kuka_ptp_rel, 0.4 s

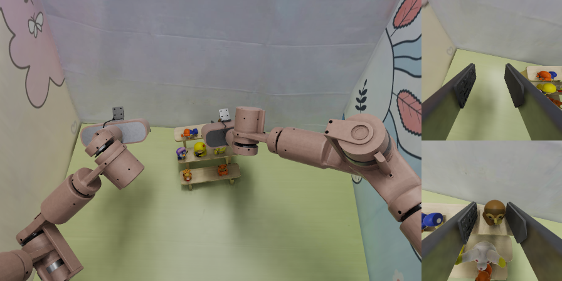R joints -9 111 -35 -38 60 40 77, 663 -28 172, 69 16 -70, 23 -97 0, 43. L joints -119 -97 141 -105 18 107 -54, 580 242 265, 63 11 -77, 18 -98 1, 43. Camera 52 -15 1062, 52 2 -85, 3 -100 0

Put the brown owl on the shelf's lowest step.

R: PTP_REL {A1 -0.02, A2 0.13, A3 -0.07, A4 0.15, A5 0.02, A6 0.10, A7 -0.02}
R: GRIP(39.6)
L: GRIP(43.6)
